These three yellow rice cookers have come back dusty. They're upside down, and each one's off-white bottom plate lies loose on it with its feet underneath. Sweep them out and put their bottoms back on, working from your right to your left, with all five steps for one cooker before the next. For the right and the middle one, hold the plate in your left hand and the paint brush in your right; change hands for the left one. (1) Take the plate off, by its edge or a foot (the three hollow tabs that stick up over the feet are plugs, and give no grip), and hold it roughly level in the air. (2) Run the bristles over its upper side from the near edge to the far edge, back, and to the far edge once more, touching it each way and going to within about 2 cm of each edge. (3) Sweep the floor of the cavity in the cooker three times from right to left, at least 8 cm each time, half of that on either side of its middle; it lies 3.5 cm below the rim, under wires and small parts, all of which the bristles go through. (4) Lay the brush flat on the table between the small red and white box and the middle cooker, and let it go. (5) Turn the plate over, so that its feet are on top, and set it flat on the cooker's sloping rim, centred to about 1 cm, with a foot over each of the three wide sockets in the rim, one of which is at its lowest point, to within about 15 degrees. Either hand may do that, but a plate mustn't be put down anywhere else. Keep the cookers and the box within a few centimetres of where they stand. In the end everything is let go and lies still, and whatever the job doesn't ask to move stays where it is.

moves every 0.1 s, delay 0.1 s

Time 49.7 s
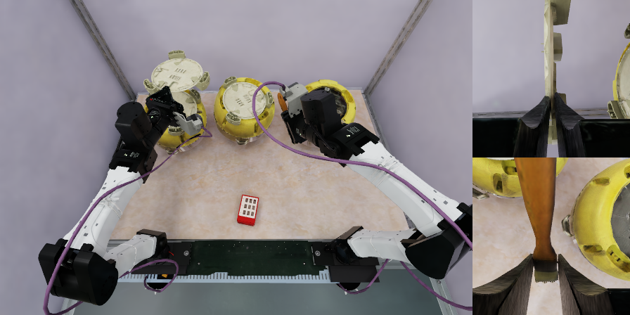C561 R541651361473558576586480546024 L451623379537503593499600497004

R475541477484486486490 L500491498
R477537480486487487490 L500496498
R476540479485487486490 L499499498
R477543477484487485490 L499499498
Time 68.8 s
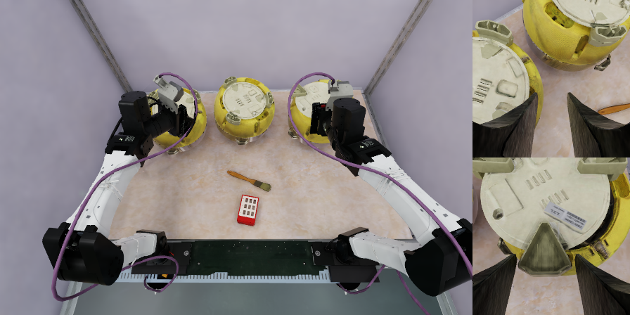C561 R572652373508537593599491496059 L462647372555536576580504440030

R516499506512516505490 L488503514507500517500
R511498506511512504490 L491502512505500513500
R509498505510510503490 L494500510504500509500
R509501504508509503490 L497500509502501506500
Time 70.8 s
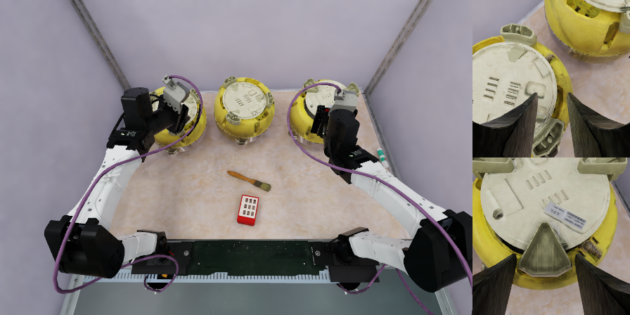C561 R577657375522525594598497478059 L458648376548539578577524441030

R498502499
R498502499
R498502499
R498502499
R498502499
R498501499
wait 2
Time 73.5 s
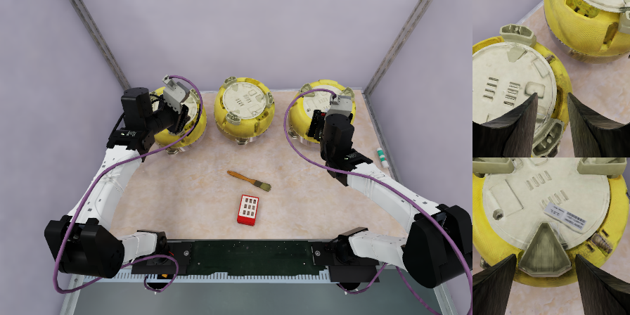C561 R575661376521525594598497479072 L458648376548539578577524440030

R501504499
R500505499
R500505499
R500505498
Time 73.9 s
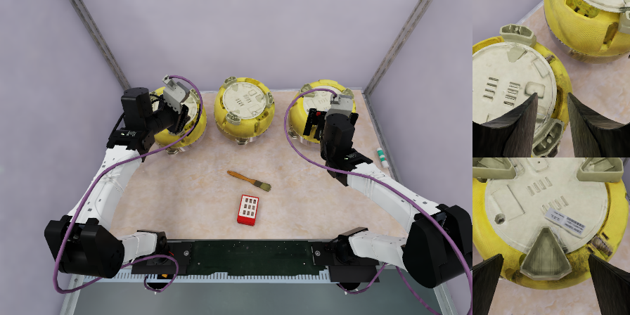C561 R575661376521525595598497479087 L458648376548539578577524440030

R499494495 L500500500501500501500
R498482492 L501500500501500503500
R498470490
R498456489503500501500
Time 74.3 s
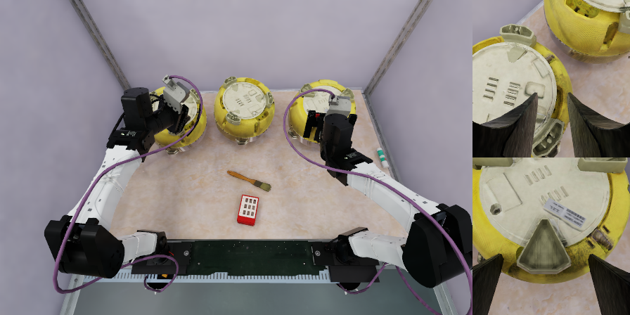C561 R575662375521529593598494480087 L459648376549539578576525440030

R491461484499497499467
R485474480493494495467 L498499501
R479494477486491491476 L498499501
R476508475482488488500 L499499501
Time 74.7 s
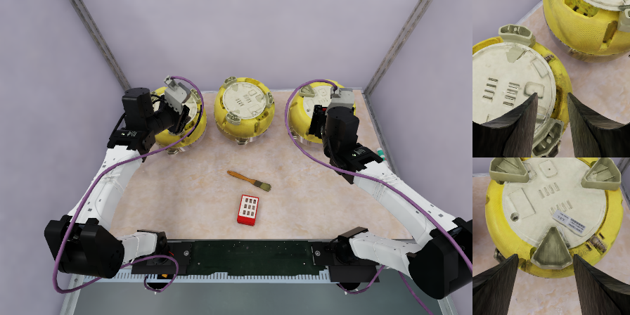C561 R571653372516530594599494485055 L459648376548540578576526440030

R476517474481487487500
R476521474480485486500
R473524475480483485500
R472525476480482485500
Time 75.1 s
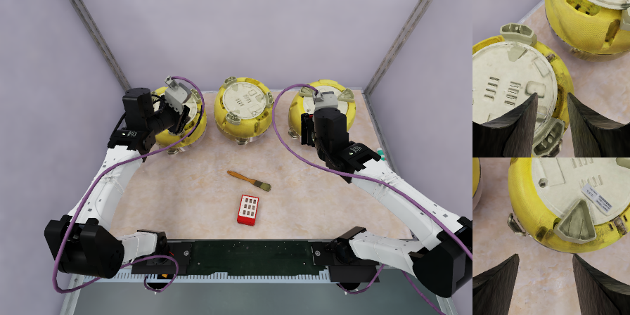C561 R563657365507545589599483501055 L458649376547540579576527441030

R471525475480482486500
R471525475480482486500
R470524476481482487500
R470525476481481487500
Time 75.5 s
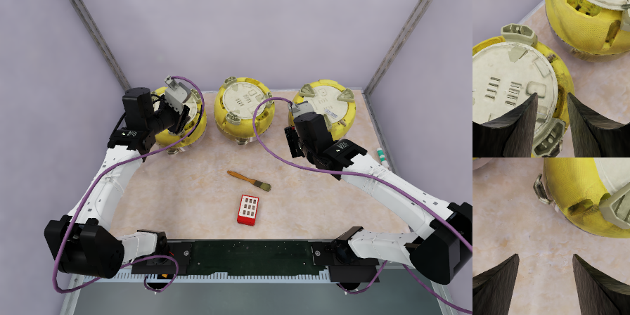C561 R553667358499562578594474522055 L458648376547540579576527441030

R470525476481481487500
R470524476481481487500
R469524477481482487500
R469524477481482487500
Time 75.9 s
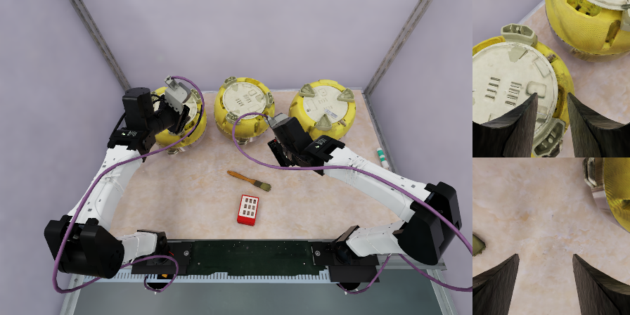C561 R542676352494577564585470544055 L458648376547540579576527441030

R470524478480482487500
R470524479480482488500
R471523481479482488500
R472523482479482488500
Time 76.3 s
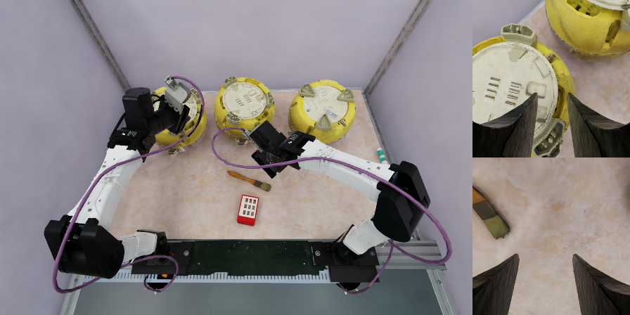C561 R532685347495589546573472562055 L458648376547540579576527441030

R473522483478482488500
R475522483478482488500
R478521485477483488500
R482520486476483489500
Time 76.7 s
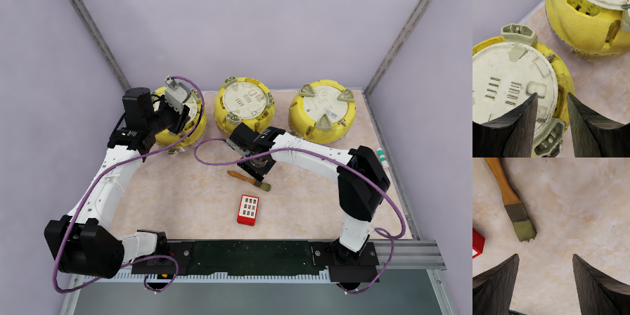C561 R521694344498596527560480577055 L458648376547540579576527441030

R491513487482487491500
R496511487483488492500
R499508488484489493500
R497508492485489494500
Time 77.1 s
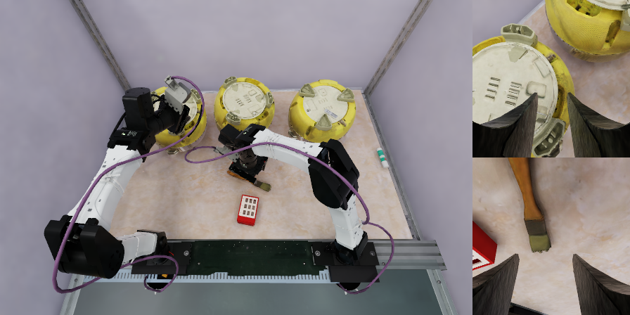C561 R516701343503599511551489585055 L458648376547540579576527441030

R500510492487491495500
R505509491490493495500
R506505492492494496500
R504503495494495497500
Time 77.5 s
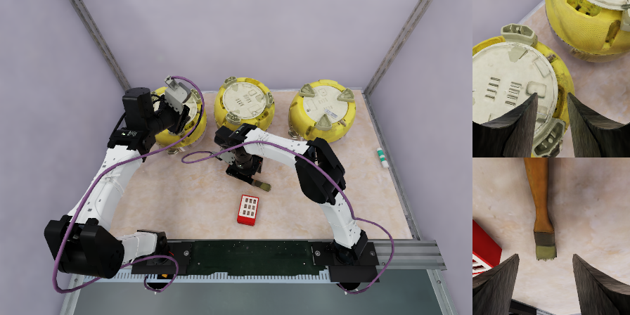C561 R514705343506600502545496589055 L458648376547540579576527441030

R503504497495496498500
R503505497495496498500
R503504497495496498500
R503501497496497498500
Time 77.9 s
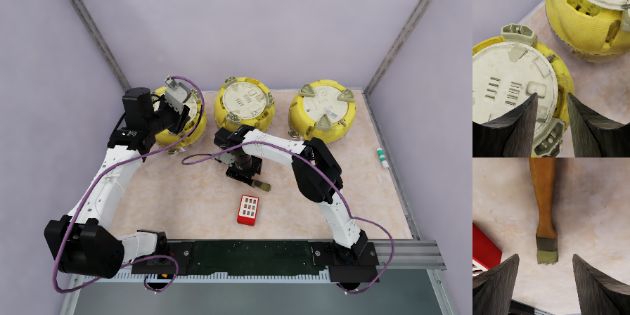C561 R514708342506600499543498590055 L458648376547540579576527441030

R503499498497497499500
R503496498497497499500
R503496498498498499500
R503496498498498499500
